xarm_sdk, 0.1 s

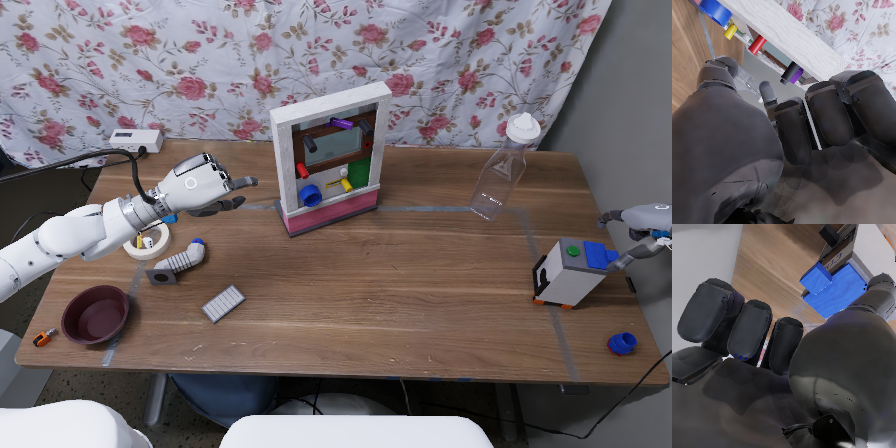R 482 -567 227, 0 0 -100, -98 17 0, 91, tips -54 -117 233, -51 -226 233, -13 -144 135, 8 -147 132, 29 -154 129. L 558 192 300, 68 -39 -63, 35 -58 73, 30, tips -60 146 225, -60 185 225, -25 147 126, -5 153 128, 13 161 121. Camera -9 17 968, 59 -1 -81, 1 -100 2
right.set_servo_cartesian([482.2, -567.0, 226.5, -179.9, 0.0, -100.1])
right.set_gripper_position(827)
right.move_thumb(-53.6, -117.5, 233.2)
right.move_index(-51.4, -226.3, 233.3)
right.move_middle(-12.7, -143.5, 134.6)
right.move_ring(7.8, -147.0, 131.7)
right.move_little(28.6, -153.7, 128.9)
left.set_servo_cartesian([557.9, 191.9, 300.3, 130.5, -15.1, 47.7])
left.set_gripper_position(270)
left.move_thumb(-59.7, 145.7, 224.6)
left.move_index(-60.1, 185.3, 225.4)
left.move_middle(-24.9, 147.3, 126.0)
left.move_ring(-5.1, 153.5, 128.1)
left.move_little(12.8, 160.8, 120.5)

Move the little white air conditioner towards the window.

right.set_servo_cartesian([482.7, -566.1, 223.8, -179.9, 0.1, -99.9])
right.set_gripper_position(850)
right.move_thumb(-53.5, -117.9, 233.3)
right.move_index(-51.1, -225.6, 233.6)
right.move_middle(-12.7, -143.6, 134.5)
left.set_servo_cartesian([557.9, 191.9, 300.5, 130.5, -15.0, 47.7])
left.set_gripper_position(282)
left.move_thumb(-59.8, 145.9, 224.6)
left.move_index(-60.1, 185.2, 225.4)
